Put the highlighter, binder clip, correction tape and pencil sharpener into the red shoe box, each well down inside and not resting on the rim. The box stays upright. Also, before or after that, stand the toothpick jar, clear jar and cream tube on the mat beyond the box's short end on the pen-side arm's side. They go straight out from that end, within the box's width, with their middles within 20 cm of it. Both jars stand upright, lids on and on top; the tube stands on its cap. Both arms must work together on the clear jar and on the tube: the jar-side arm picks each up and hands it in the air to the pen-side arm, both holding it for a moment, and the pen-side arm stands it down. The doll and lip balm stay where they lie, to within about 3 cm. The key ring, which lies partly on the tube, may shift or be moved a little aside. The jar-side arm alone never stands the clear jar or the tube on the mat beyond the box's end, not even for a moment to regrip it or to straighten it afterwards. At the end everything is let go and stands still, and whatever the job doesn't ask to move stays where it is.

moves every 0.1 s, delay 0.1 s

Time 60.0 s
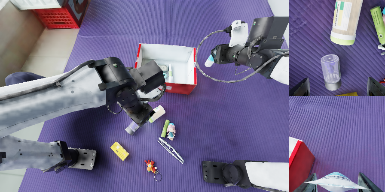C566 R574602347489566574599499516048 L494615281512599495572487432066

R506524497495502500490 L487517501504499511500
R506518496495502500490 L488514503504503509500
R506516496495502500490 L488511505504504508500
R506515497495502500490 L488510505504505507500
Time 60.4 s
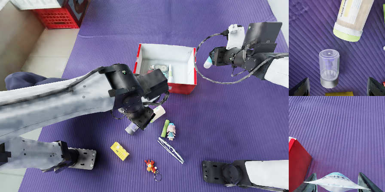C566 R574605348489566574599499515048 L493618279507600494579491439066

R506515496495502500490 L488510505504506507500
R505515496495502500490 L488510505504506508500
R505515496495502500490 L488509505504506507500
R505515496495502500490 L488509505504507507500
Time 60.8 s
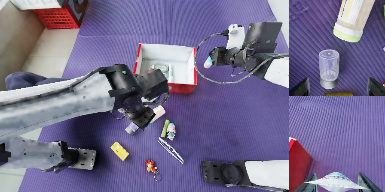C566 R574605348489566574599499515048 L493618279507600494579491440066

R505515496495502500490 L488509505504507507500
R505515496495502500490 L488509505504507508500
R505515496495502500490 L488509505504507508500
R504512496496502500490 L488509505504507508500
R503507497497501500490 L488508505504507507500
R501504497 L488508505504507507500
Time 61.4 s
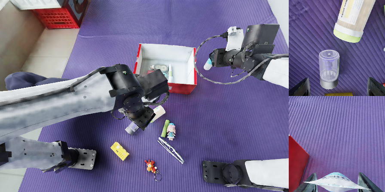C566 R575608348490568573599500514048 L493618280507600495579491440066

R501504498 L488507504503506507500
R501504498 L489507503503506506500
R501503498 L489507503503506506500
R501503498 L489507503503506506500
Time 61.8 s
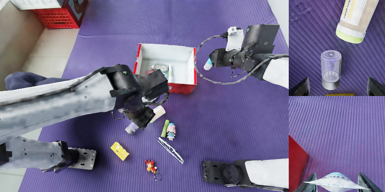C566 R575608348490568573599500514048 L493619280506600496579492439066

R501504498 L490506503503506506500
R501504498 L490506503503506506500
R501503498 L490506503502506506500
R501503498 L491506502502507505500
R500503498 L491506502502506505500
R500503498 L491506502502506505500
R500503498 L491506502502506505500
R500506499499500500490 L492516504504506503500
R500509501500500500490 L493526507505506500500
R501513501 L495537506505506500500
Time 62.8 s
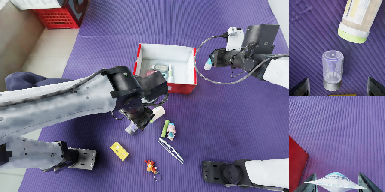C566 R575609348490568572599500514048 L491621280504600496579494439066

R501514501 L501540506505505499500
R501512500 L504534506505504499500
R500511499500500500490 L503531505504504501500
R500506500 L501523503503504502500
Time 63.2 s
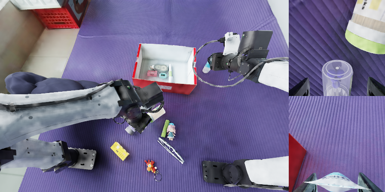C566 R575614347490570571599500514048 L490633279504600496578495438066

R500502502 L498517501502504503500
R500502501 L496511502502504503500
R500502501 L495507502502503503500
R500502501 L495505503502503502500
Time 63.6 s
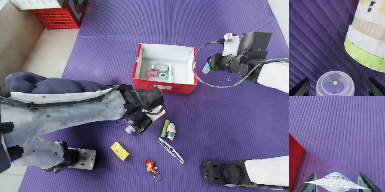C566 R575614347490569571599500513048 L490637279503600496578495437066

R500502501 L495504502502503503500
R500502501 L495504502502503503500
R500502501 L495504502502503503500
R500502500 L495503502502503503500
L495503502502503503500
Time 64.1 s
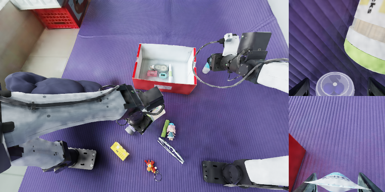C566 R575614347490569572599500513048 L490638279503600496578495437066

L495504502502503503500
R500502500 L495504502502503503500
L495503502502503503500
R500502500 L495503502502503503500
L495504502502503503500
L495504502502503503500
L495503502502503503500
L495503502502503503500
L495504502502503503500
L495503502502503503500
L495504502502503503500
L495504502502503503500
L495503502502503503500
L495504502502503503500
L495503502502503503500
L495503502502503503500
L495503502502503503500
R500501499499500500540 L495503502502503503460
R500501499499500500540 L495504502502503503460
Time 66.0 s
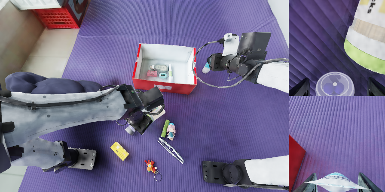C566 R575614347490569572599500513050 L490638279503600496577495437057

R500501499499500500534 L495503502502503503460
R500496499 L496503501501503502463
R500494499 L496503501501503502463
R500494499 L496503501501503502463
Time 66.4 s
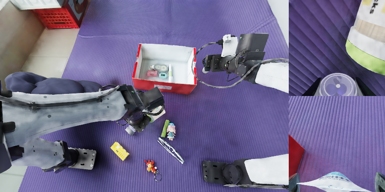C566 R575616347490570571599500513086 L490638279502600497577496437037

R500494499 L496503501501503502490
R499488487499498499500 L487491498497503504490
R498483475497497499500 L479480495494503505490
R497457465506491496500 L483463494486497501490
